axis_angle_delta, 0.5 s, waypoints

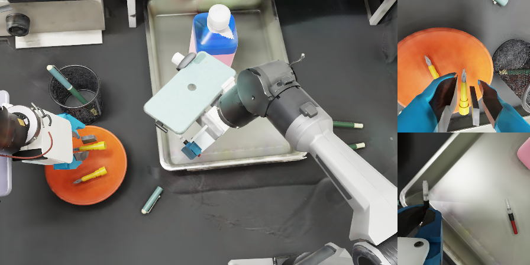R 260 -112 68, 13 21 -97, 64 -76 -8, 3. L 291 93 72, 21 -19 -96, 98 -2 21, 6. Camera 4 3 866, 34 -15 -93, -18 -98 9

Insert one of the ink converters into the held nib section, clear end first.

right position: -4.1 5.0 2.7; rotation: 0.87 -0.20 -0.45 18.3; gripper: 0.0
left position: 0.3 -2.5 2.4; rotation: -0.04 -0.49 -0.87 17.6; gripper: 0.0
